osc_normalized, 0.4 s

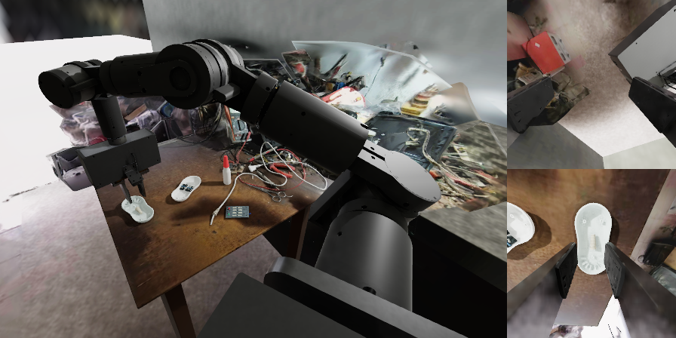R 602 -340 67, 4 -1 -100, 25 97 1, 28. L 435 417 -24, -6 0 -100, -68 -73 4, 86. Base. Head -62 35. Camera 104 -64 488, 39 -72 -57, -88 -48 2

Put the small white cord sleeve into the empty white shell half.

[-0.436, -0.025, 0.396, 0.004, 0.078, 0.003, -0.87, 0.000, 0.000, 0.000, 0.000, 0.000, 0.000, -1.00, 0.000, 0.000, 0.002, 0.000, 0.000]
